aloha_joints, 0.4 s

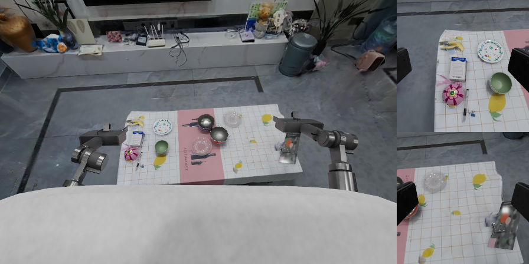R joints 110 -76 -86 -78 18 53 -8, 604 -430 403, 73 1 -69, -1 -100 -2, 94. L joints -81 -90 104 -101 17 47 -20, 558 418 369, 74 1 -67, 2 -100 1, 94. Torso joints 314. Base. Camera 64 -1 1184, 51 0 -86, 1 -100 0
[-1.414, -1.570, 1.814, -1.765, 0.294, 0.812, -0.357, 1.00, 1.912, -1.333, -1.493, -1.368, 0.322, 0.924, -0.134, 1.00, 0.314, 0.000, 0.000, 0.000]

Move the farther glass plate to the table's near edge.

[-1.414, -1.570, 1.814, -1.765, 0.294, 0.812, -0.357, 1.00, 1.912, -1.333, -1.493, -1.368, 0.322, 0.924, -0.134, 1.00, 0.314, 0.017, -0.008, -0.013]
